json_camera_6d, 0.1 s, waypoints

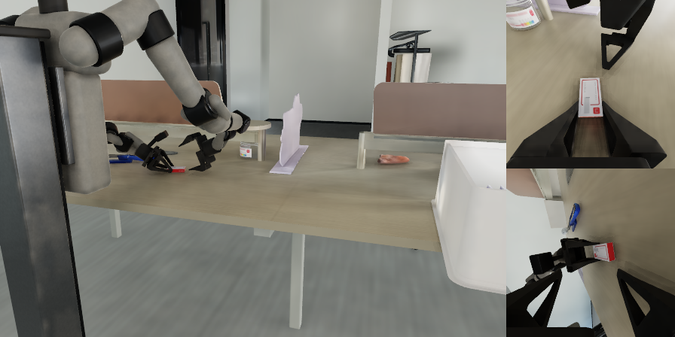R -241 -42 1387, -85 31 42, 38 92 10, 89. L -310 0 1424, 82 54 17, 2 27 -96, 37. Camera 389, 0 -96 -26
{"right": {"position": [-0.241, -0.042, 1.387], "rotation": [0.360, -0.240, 0.902, 0.377, 0.922, 0.095], "gripper": 0.089}, "left": {"position": [-0.310, 0.000, 1.424], "rotation": [0.570, -0.794, -0.212, 0.019, 0.271, -0.962], "gripper": 0.037}}

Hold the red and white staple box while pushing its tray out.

{"right": {"position": [-0.242, -0.042, 1.387], "rotation": [0.357, -0.243, 0.902, 0.383, 0.919, 0.096], "gripper": 0.090}, "left": {"position": [-0.310, 0.000, 1.424], "rotation": [0.572, -0.791, -0.215, 0.015, 0.272, -0.962], "gripper": 0.033}}
